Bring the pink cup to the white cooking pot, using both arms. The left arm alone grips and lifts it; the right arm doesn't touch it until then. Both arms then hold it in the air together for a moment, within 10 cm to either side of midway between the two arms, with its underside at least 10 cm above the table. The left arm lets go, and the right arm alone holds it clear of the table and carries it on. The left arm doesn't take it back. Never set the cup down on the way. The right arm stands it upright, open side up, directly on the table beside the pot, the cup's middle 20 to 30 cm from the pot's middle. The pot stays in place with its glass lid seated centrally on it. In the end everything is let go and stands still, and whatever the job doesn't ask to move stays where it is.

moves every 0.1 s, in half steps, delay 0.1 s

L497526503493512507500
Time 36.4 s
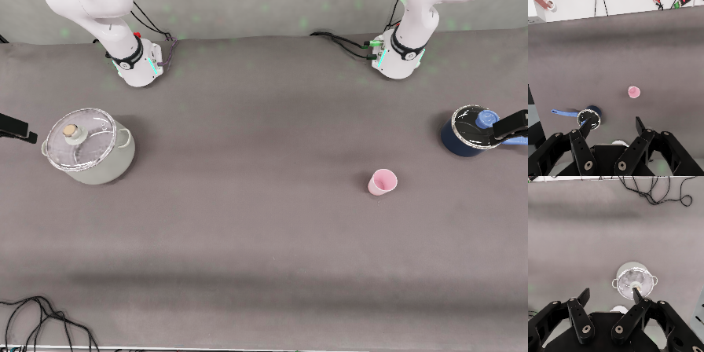C570 R362625314504599515400505500089e356567422 L612629309501599511400500505088e618566421

L496552507487524515500
L494574516480534522500
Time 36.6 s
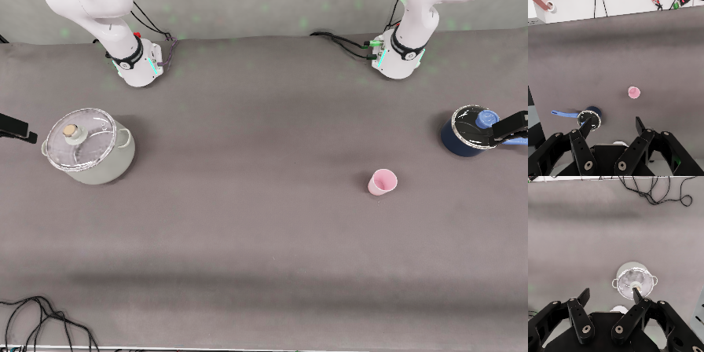C570 R362625314504599515400505500089e356567422 L612630308500600509400500507088e618566421

L495582530477540525500
L497580540475540528500
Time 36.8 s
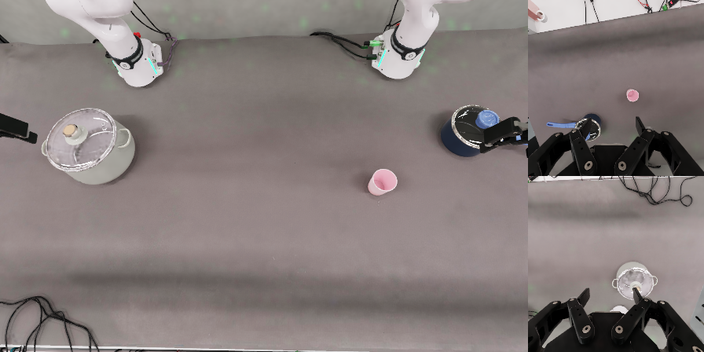C570 R362625314504599515400505500089e356567422 L611637307496600505401495516088e619566423

L496574544475540528500
L496572544473540527500
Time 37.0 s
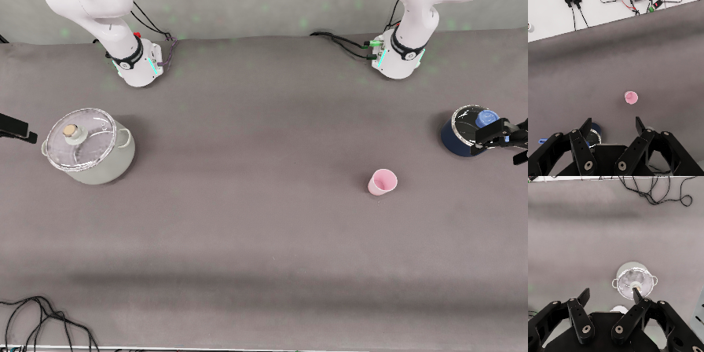C570 R362625314504599515400505500088e356567422 L611644308489599501404489527088e620564427

L494574540473540527500
L492574536473542527500
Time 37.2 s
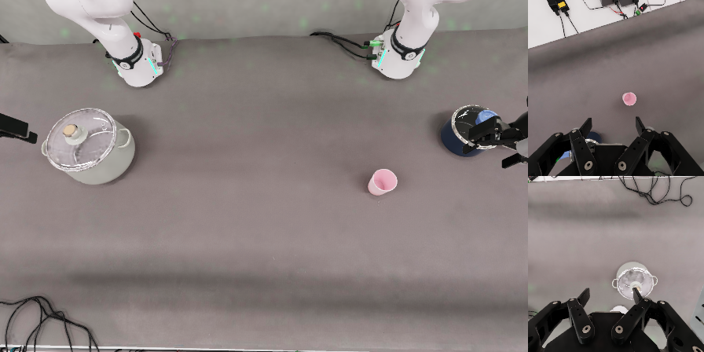C570 R362625314504599515400505500088e356567422 L610650309482598496408485537088e620564431

L491574535473542527500
L491574532473540527500
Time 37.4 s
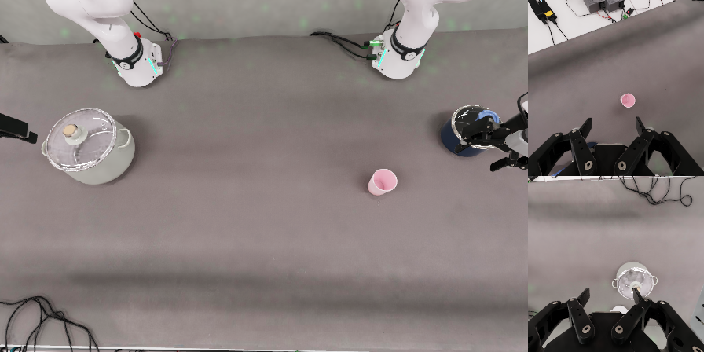C570 R362625314504599515400505500088e356567422 L610657311475596493414481548088e621563433

L490572529472540526500
L489570528473540524500
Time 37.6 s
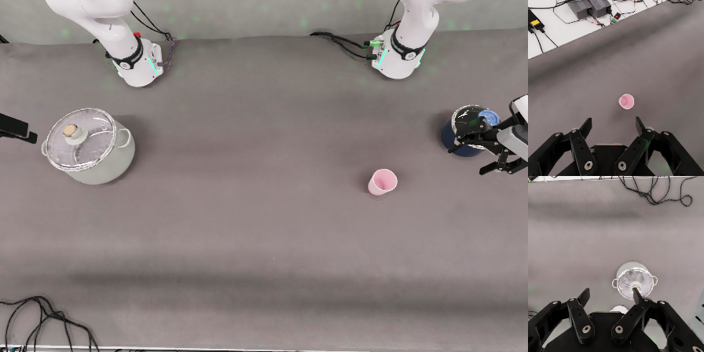C570 R362625314504599515400505500088e356567422 L609663313467594490421479558088e621563434

L487570523473540524500
L484572518473540524500
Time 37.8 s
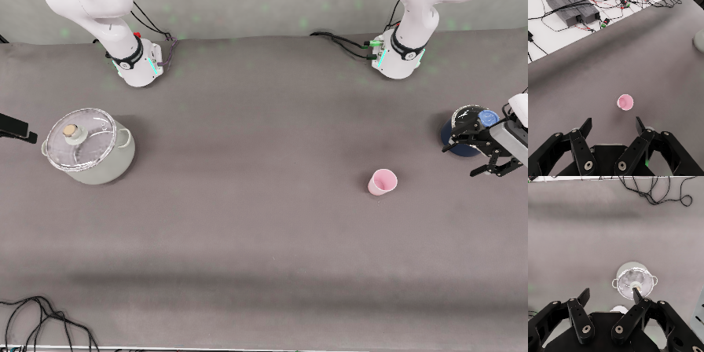C570 R362625314504599515400505500088e356567422 L609669315460591488429478567088e622563433

L484578512473540524500
L485582508473540524500
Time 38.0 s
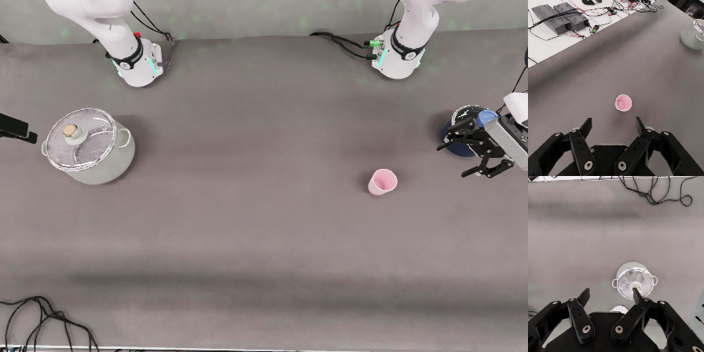C570 R362625314504599515400505500088e356567422 L608674317452587487438478576088e622563432

L485584505473540524500
L483584504475540526500
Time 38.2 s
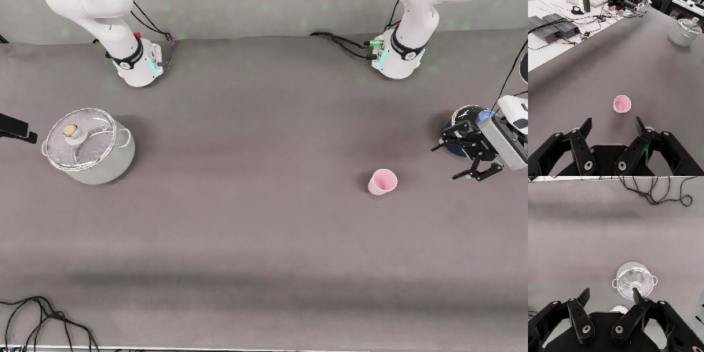C570 R362625314504599515400505500088e356567422 L607681318446583486448480583088e623564428

L482582505476542527500
L480580504476542527500
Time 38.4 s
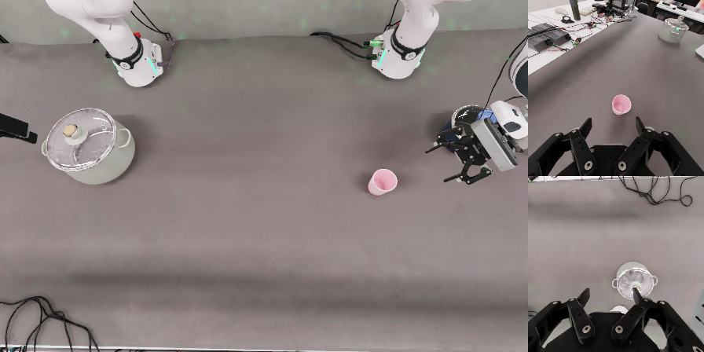C570 R362625314504599515400505500088e356567422 L605687319439578487458482589088e623566423

L483576498476540527500
L484570491476538527500
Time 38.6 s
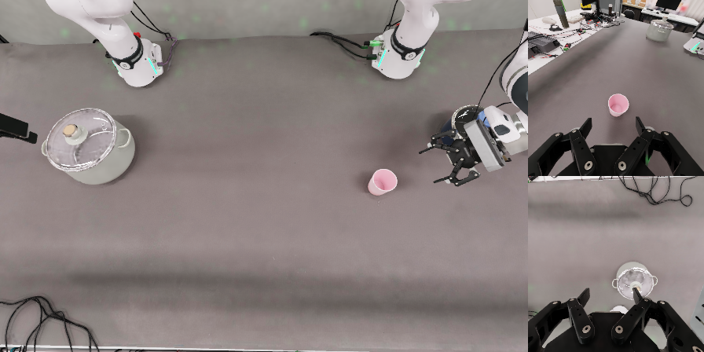C570 R362625314504599515400505500088e356567422 L604693321435575489466484593088e623567418

L484560485479534524500
L485550484480528522500
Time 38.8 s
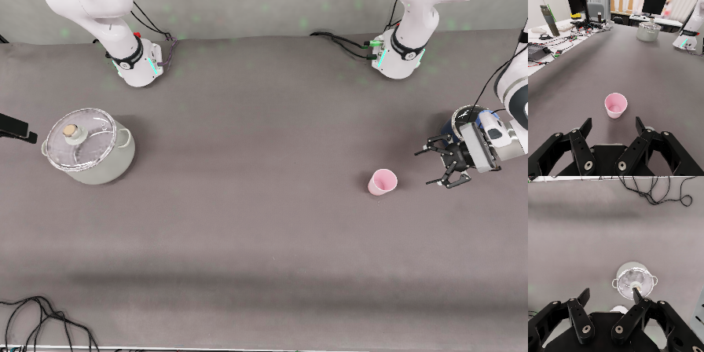C570 R362625314504599515400505500088e356567422 L602700323428570493479488597088e624571411

L488530481485518516500
L486522482487514515500
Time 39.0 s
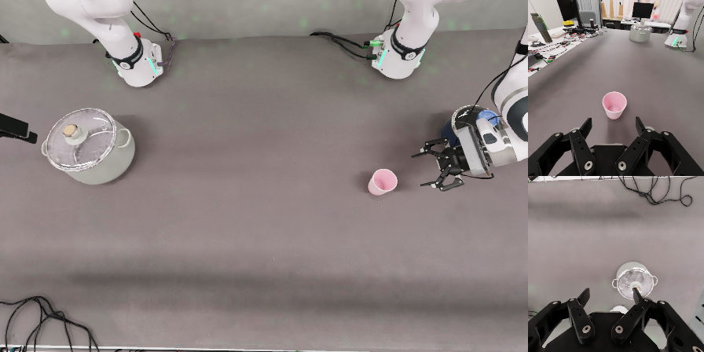C570 R362625314504599515400505500088e356567422 L602704323425566496487491599088e625574405

L485514484488514513500
L486510485488512513500
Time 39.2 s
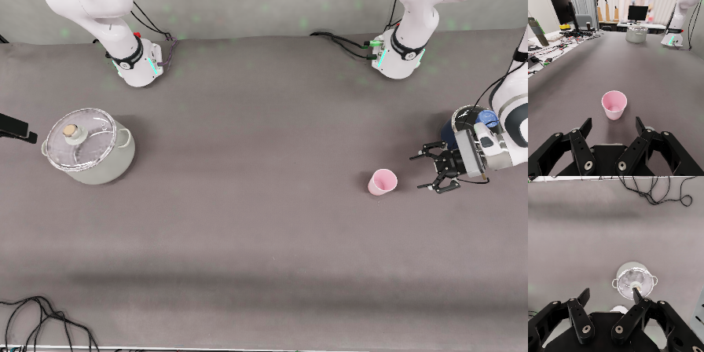C570 R362625314504599515400505500088e356567422 L601707322424564497491493599088e626576402

L488510487489512512500
L491512486489510512500
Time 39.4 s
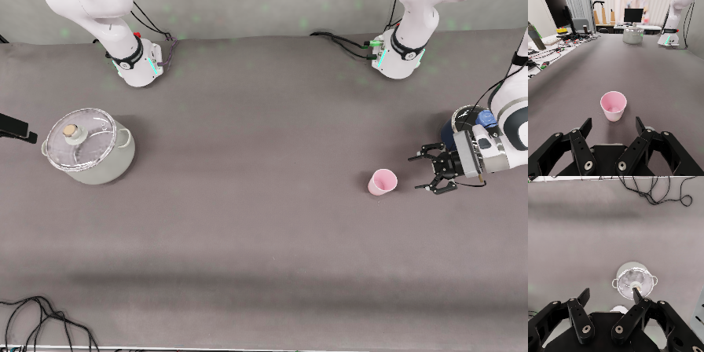C570 R362625314504599515400505500088e356567422 L600708322422563499494495600088e626577400

L489512488489510512500
L489512488491508513500
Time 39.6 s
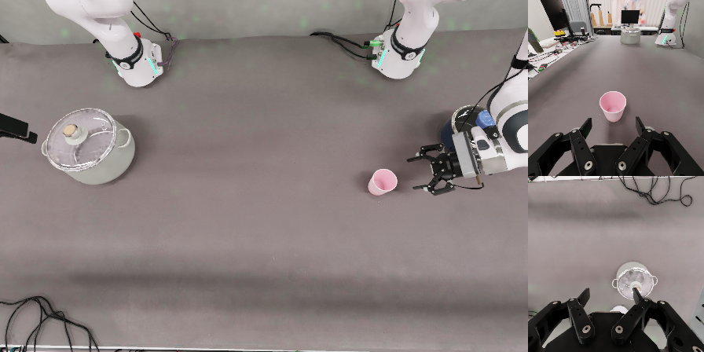C570 R362625314504599515400505500088e356567422 L599710322421562500497496600088e626578398

L491508486492508512500
L494504486495504509500
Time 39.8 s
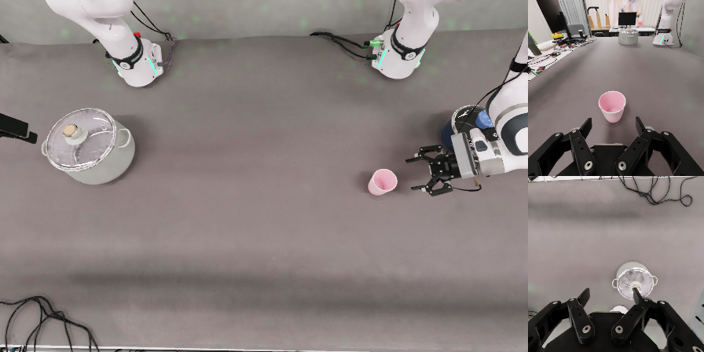C570 R362625314504599515400505500088e356567422 L599711323420560501499498600088e627580397

L495498485495502506500
L496494486495500506500
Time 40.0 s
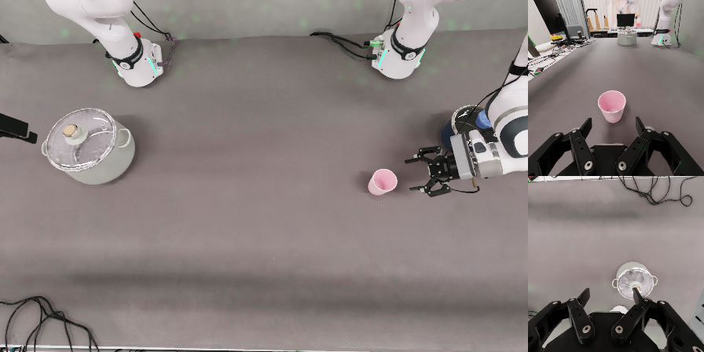C570 R362625314504599515400505500088e356567422 L599712322420560502500498600088e627581396

L495492488495500506500
L497492489495500506500
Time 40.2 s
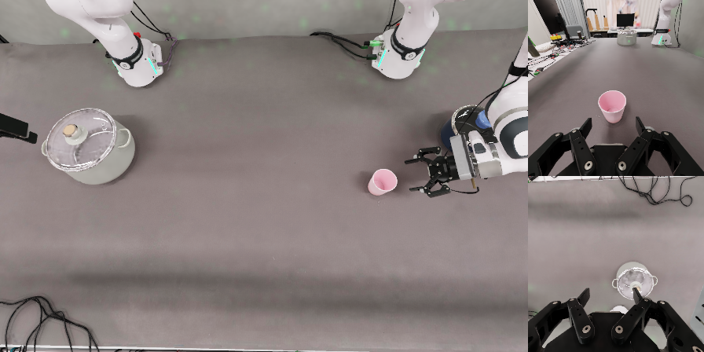C570 R362625314504599515400505500088e356567422 L598712322420560502501498600088e627581396

L498494490496500504500
L500496494
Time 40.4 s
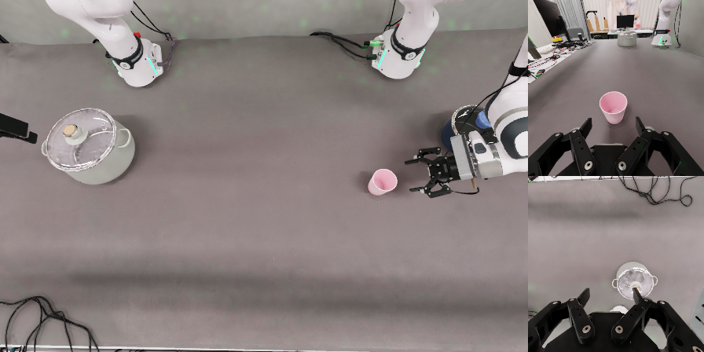C570 R362625314504599515400505500088e356567422 L598711321419559501501500600088e627581396

hold
hold
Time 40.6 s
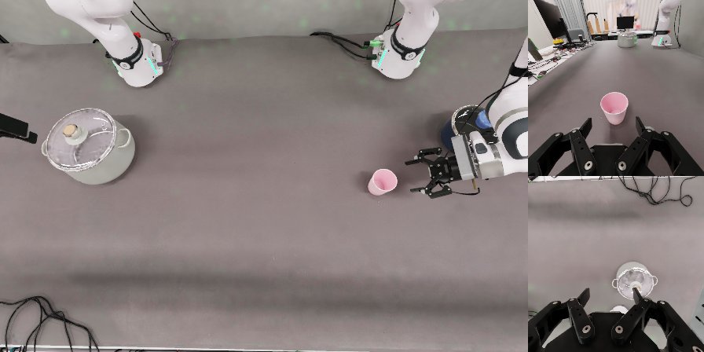C570 R362625314504599515400505500088e356567422 L598711321419558500501500600088e627581395

hold
hold
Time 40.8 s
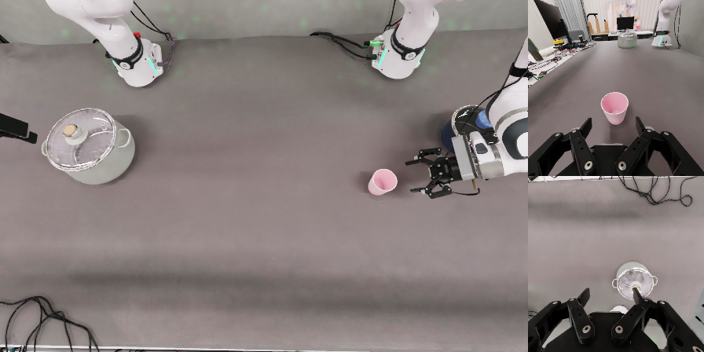C570 R362625314504599515400505500088e356567422 L598711321418558500501500600088e628581395

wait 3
L484526500
L469552499
L459570498
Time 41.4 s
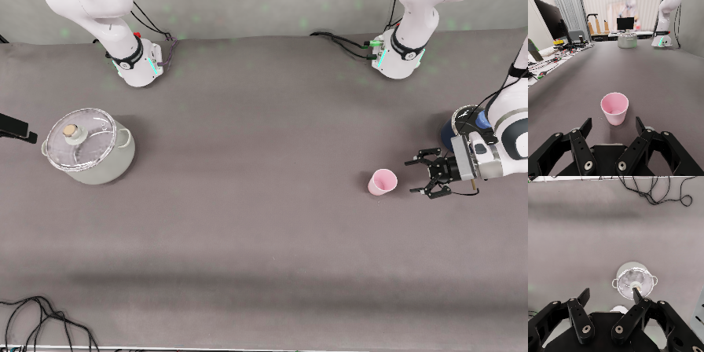C570 R362625314504599515400505500088e356567422 L597712321418557500500500600088e627582395

L466568499
L464558498
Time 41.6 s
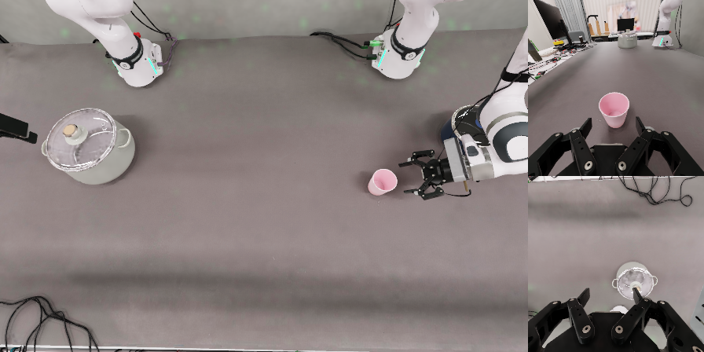C570 R362625314504599515400505500088e356567422 L594716321417556500500500600088e627584392

L466542496
L467532495
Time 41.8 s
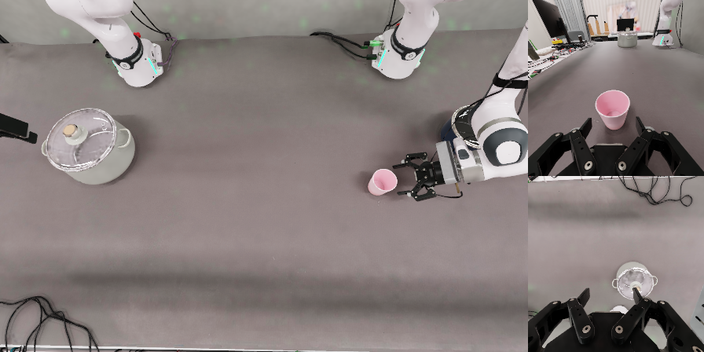C570 R362625314504599515400505500088e356567422 L591720321417556500500500600088e627586390

L469526496
L473522497
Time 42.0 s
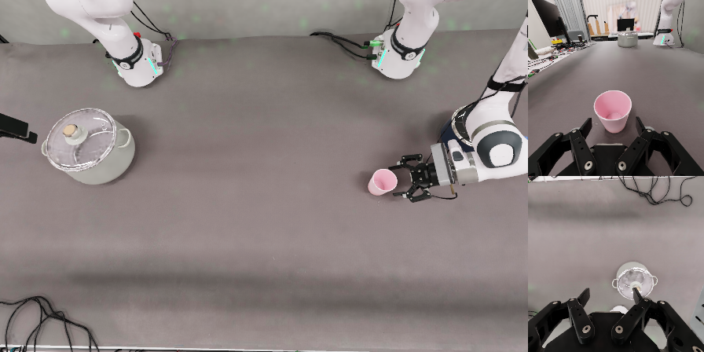C570 R362625314504599515400505500088e356567422 L589722321417556500500500600088e626587389

L477520499e498506493
L482520500e500506494
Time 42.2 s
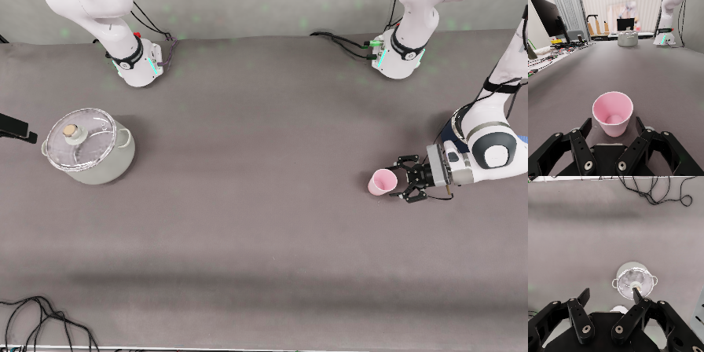C570 R362625314504599515400505500088e356567422 L586723321417556501501500600088e626588388

L484518500
L487518499
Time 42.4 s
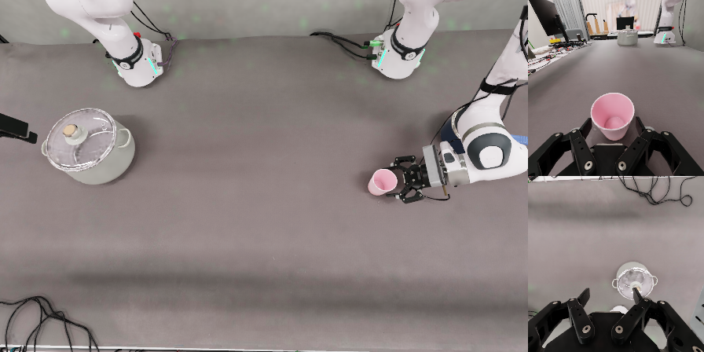C570 R362625314504599515400505500088e356567422 L584724321418557501501500600088e625588388

L490518499501500499500
L496514499
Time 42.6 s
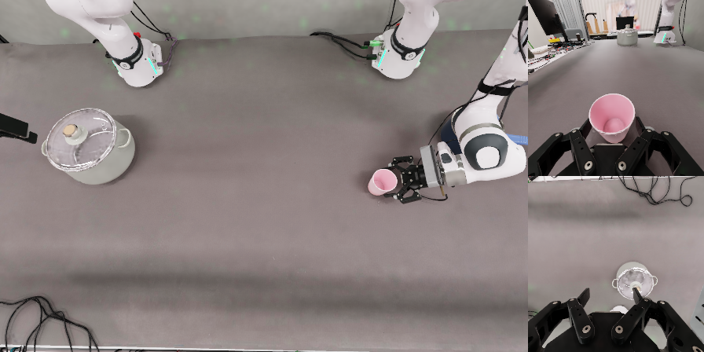C570 R362625314504599515400505500088e356567422 L583725321418557501501500600088e625588387

L500512497
L503508497
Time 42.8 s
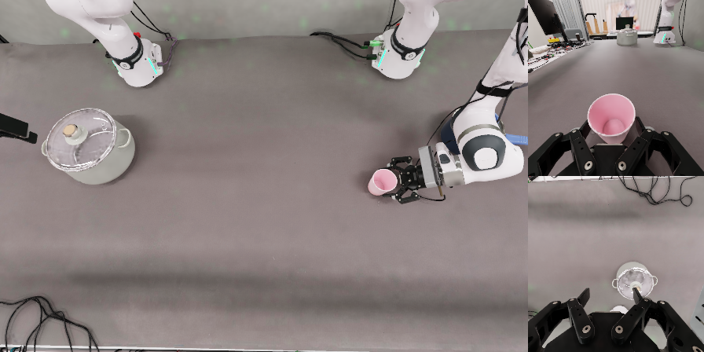C570 R362625314504599515400505500088e356567422 L582725321417556501502500600088e625589387

L501506499
L503504500
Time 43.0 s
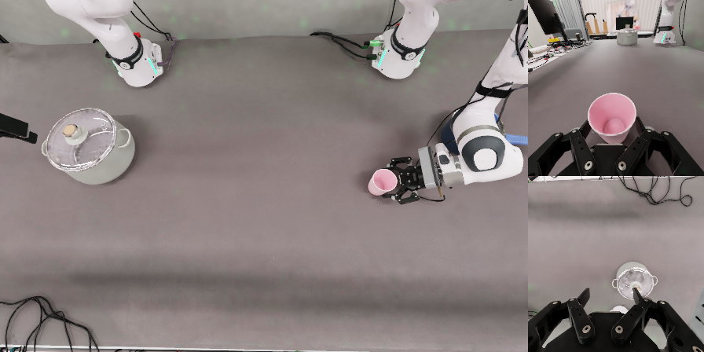C570 R362625314504599515400505500088e356567422 L582726321417556502502500600088e625589387

hold
L503504500
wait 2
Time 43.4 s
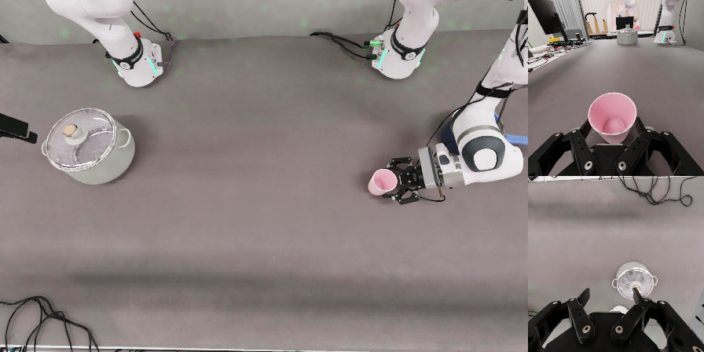C570 R362625314504599515400505500088e356567422 L583726321418557501501500600088e625589387

hold
hold
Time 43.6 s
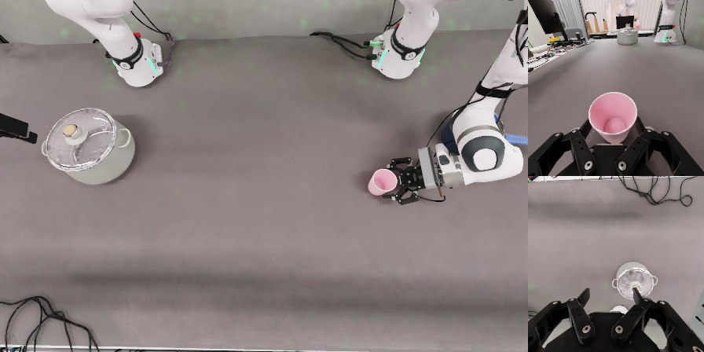C570 R362625314504599515400505500088e356567422 L583726320418557501501500600088e625589387

hold
hold
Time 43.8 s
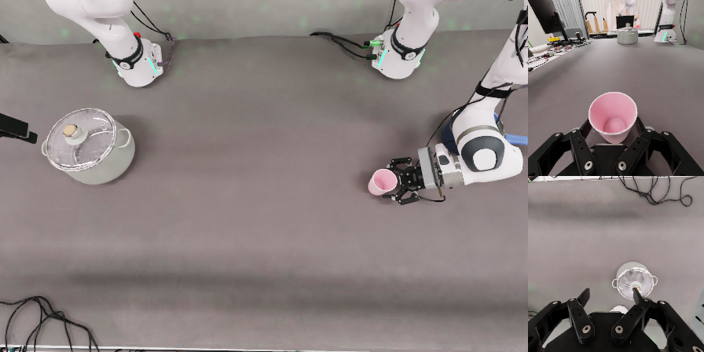C570 R362625314504599515400505500088e356567422 L583726320418557501501500600088e625589387

L500500503501500499460
L500498503501500499460
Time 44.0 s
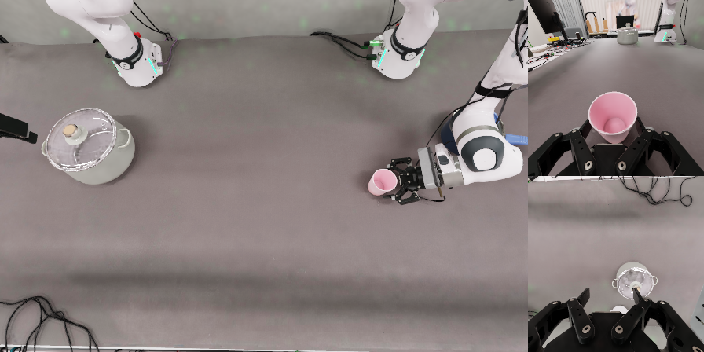C570 R362625314504599515400505500088e356567422 L583726320418557501501500600088e625589387

L500498503500500500460
L500498503500500500460
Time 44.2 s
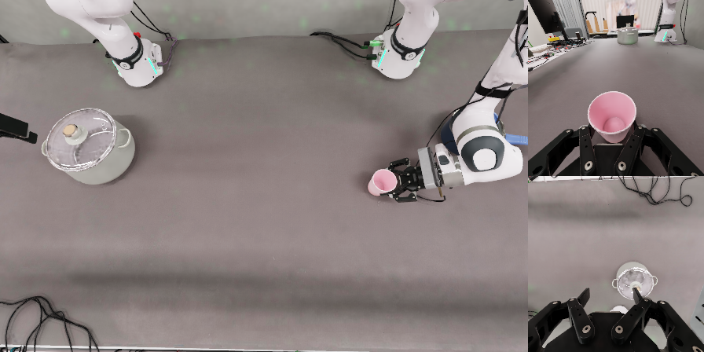C570 R362625314504599515400505500088e356567422 L583727320418557501501500600069e625589387

L500498503500500500460
L500498503500500500460
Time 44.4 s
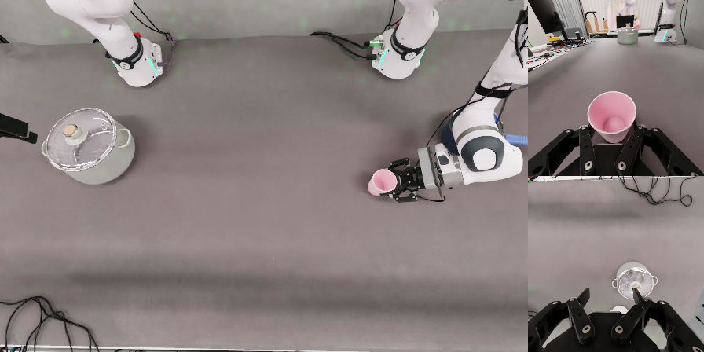C570 R362625314504599515400505500088e356567422 L583727320418557501501500600069e625589387

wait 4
R527514505496490496500 L497470503
R552528511491480492500 L495444503
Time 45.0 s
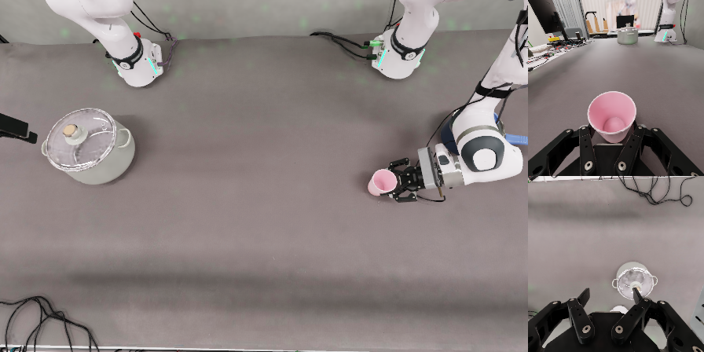C570 R362625314504599515400505500088e356567422 L583727320418557501501500600069e625589387

R573538517488474489500 L492420503
R587544529487470488500 L482400508
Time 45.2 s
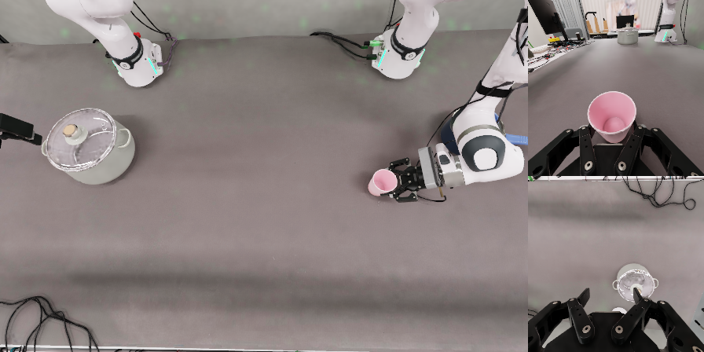C570 R364626313505599515400505497088e356567422 L583726320418557501501500600069e625589387

R590542537485468487500 L474392514
R586538542484468485500 L471396520
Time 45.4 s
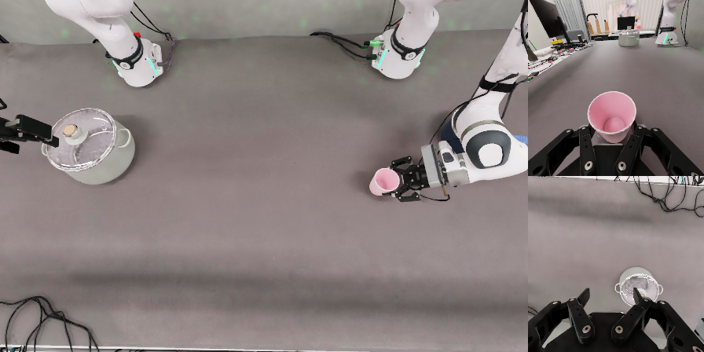C570 R372631313507599512401508487088e357566425 L581718319418557499500502600069e625585391

R585536543484468485500 L459404525
R582538543484468485500 L449412527505502497490
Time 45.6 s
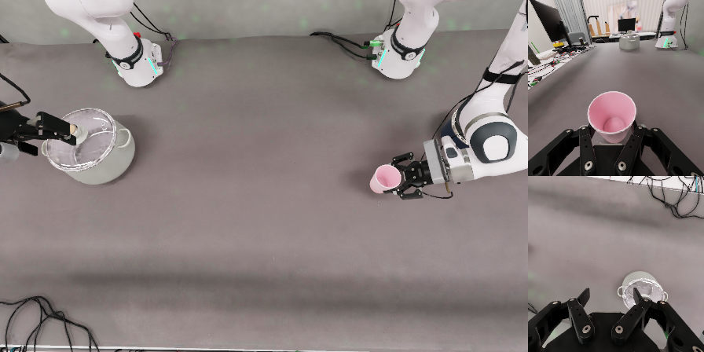C570 R378634315509599509403511479088e358565428 L579711319417556499500502600069e624581395

R580538542484468485500 L444422527505504497490
R583538539484468485500 L434432527504502496490
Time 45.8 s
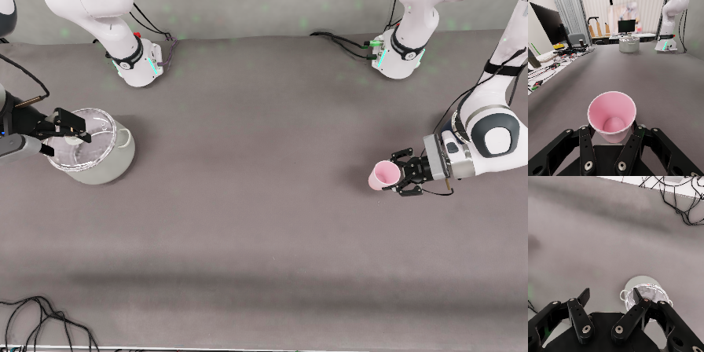C570 R385637316511599507405513471088e359564431 L576705320417556499500501600069e623578399

R584538538484468485500 L431440524
R580536536484468485500 L428448521
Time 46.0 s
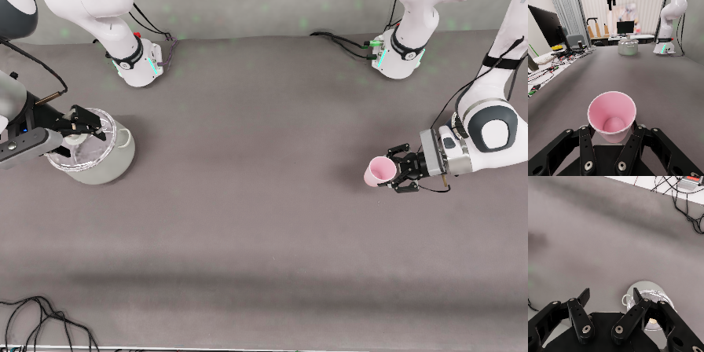C570 R391641318514599505409515462088e359564433 L571701321417556500501501600069e621575403

R581536535484468485500 L422454519
R581536535484468485500 L417458515
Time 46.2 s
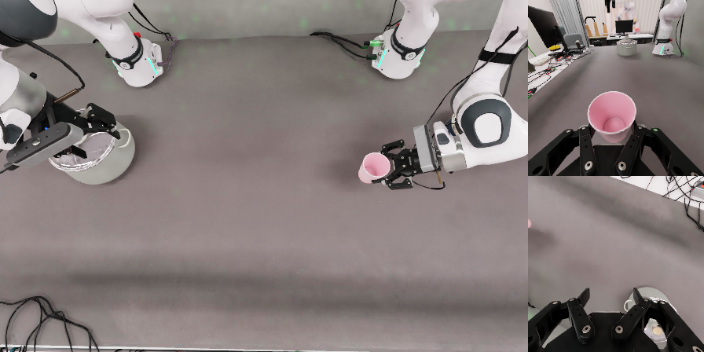C570 R397644319517599503412516454088e360564435 L566698323418557501502500600069e619574405

R580534534484470485500 L419462513
R581534535484470485500 L416466513
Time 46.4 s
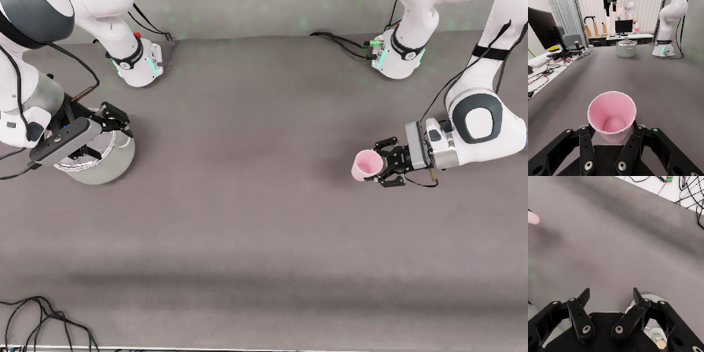C570 R404647321520598501417517447088e360563436 L559696324418558501502500600069e618572407

R581534535484468485500 L413470514
R580532534484468485500 L414472512
